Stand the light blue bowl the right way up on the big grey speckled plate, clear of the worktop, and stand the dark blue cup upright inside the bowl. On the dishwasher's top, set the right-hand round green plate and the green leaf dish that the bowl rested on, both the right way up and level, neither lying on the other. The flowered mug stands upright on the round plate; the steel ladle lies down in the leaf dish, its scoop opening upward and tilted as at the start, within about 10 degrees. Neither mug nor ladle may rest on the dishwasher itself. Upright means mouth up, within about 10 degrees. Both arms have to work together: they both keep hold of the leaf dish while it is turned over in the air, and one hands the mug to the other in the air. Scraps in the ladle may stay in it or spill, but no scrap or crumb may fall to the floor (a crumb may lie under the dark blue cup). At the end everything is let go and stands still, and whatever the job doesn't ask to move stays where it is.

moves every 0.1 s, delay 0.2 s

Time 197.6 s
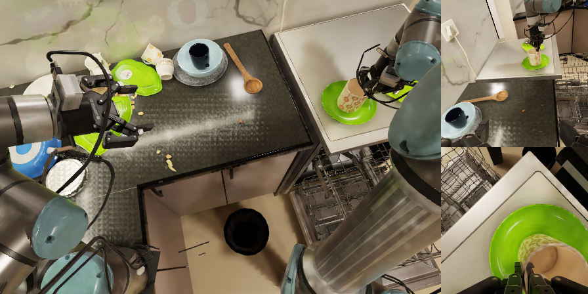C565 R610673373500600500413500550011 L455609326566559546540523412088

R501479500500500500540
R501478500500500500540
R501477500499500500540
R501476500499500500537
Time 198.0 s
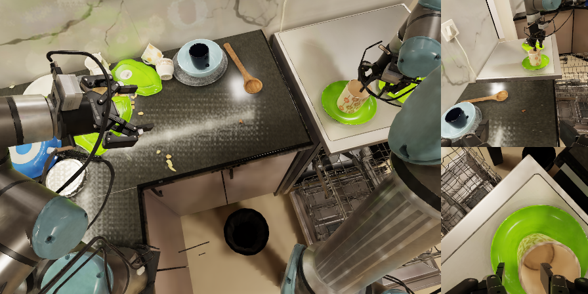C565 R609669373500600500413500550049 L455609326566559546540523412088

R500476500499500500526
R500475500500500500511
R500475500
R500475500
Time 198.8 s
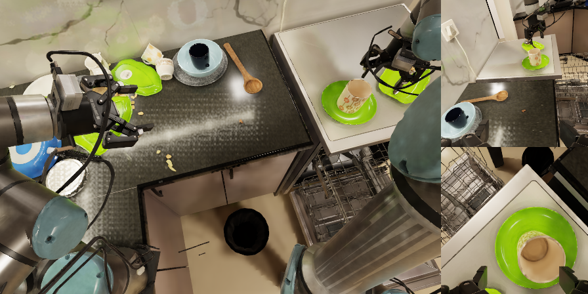C565 R610658373500600500413500550088 L455609326566559546540523412088

R500493500
R500497500
hold
hold
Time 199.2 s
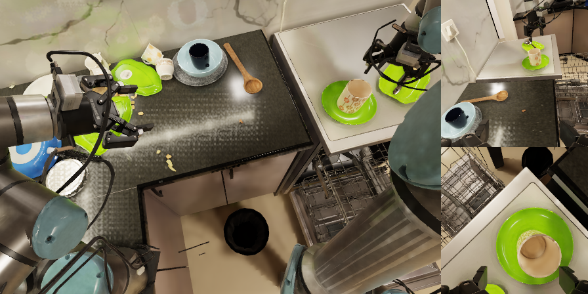C565 R610654373500600500413500550088 L455609326566559546540523412088

hold
hold
hold
hold
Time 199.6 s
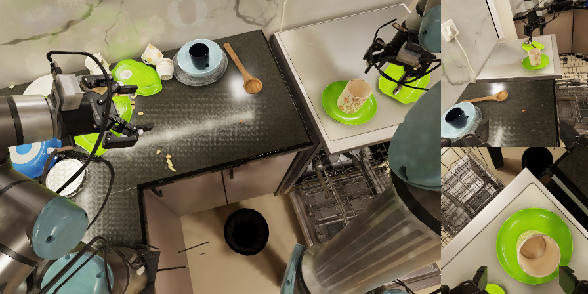C565 R610653373500600500413500550088 L455609326566559546540523412088

hold
hold
hold
hold
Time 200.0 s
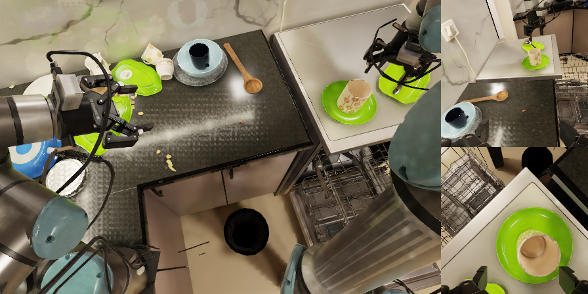C565 R610653373500600500413500550088 L455609326566559546540523412088

hold
hold
hold
hold
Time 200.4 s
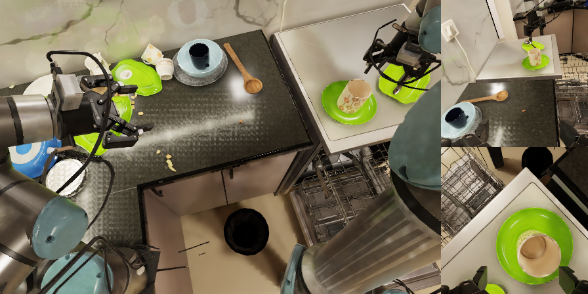C565 R610654373500600500413500550088 L455609326566559546540523412088

hold
hold
hold
hold
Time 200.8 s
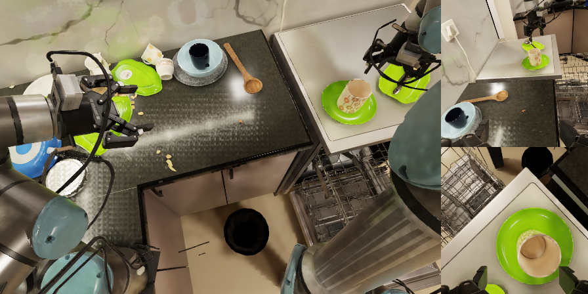C565 R610654373500600500413500550088 L455609326566559546540523412088

done
